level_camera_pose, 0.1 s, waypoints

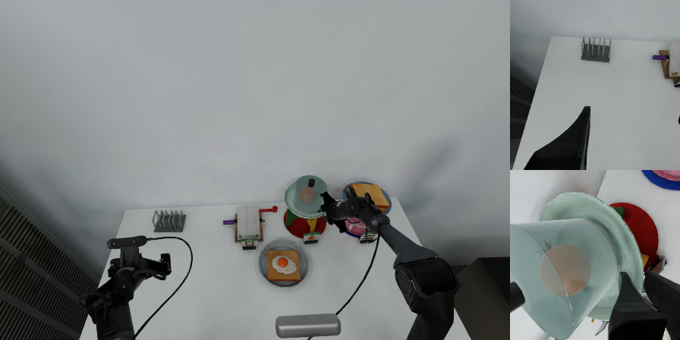R 228 812 577, -27 83 48, 43 55 -71, 21. L -310 697 352, -7 71 70, 100 1 10, 96. Camera 959, -2 71 70, 100 2 0
R557703394473583548543555429021 L423674338493571570600501510096

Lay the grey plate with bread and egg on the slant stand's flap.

R558702393474584548544555429022 L426675339492571570599501510073
